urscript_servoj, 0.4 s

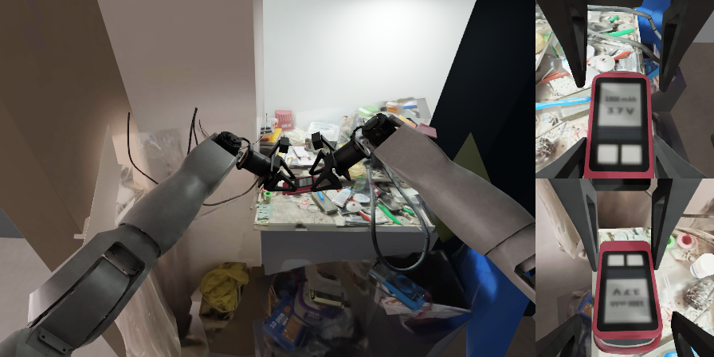R joints -62 -29 51 67 -10 -28 76, 752 -63 141, 7 68 -73, 100 -7 3, 68. L joints 61 22 -50 -56 20 15 76, 757 -3 127, -4 -85 -53, -100 5 -1, 51. Torso joints -450. Base. Camera 153 60 574, 81 1 -58, 1 -100 0
servoj([-1.0870, -0.5067, 0.8840, 1.1615, -0.1813, -0.4836, 1.3270]) # right
rq_move(62) # right
servoj([1.0661, 0.3788, -0.8726, -0.9771, 0.3574, 0.2581, 1.3267]) # left
rq_move(111) # left
set_torso([-0.450])
set_base([0.000, 0.000, 0.0000])

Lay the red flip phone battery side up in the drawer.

servoj([-1.0872, -0.5357, 0.8728, 1.1849, -0.1875, -0.4836, 1.3518]) # right
rq_move(60) # right
servoj([1.0833, 0.3826, -0.9378, -0.9602, 0.2850, 0.2616, 1.3339]) # left
rq_move(141) # left
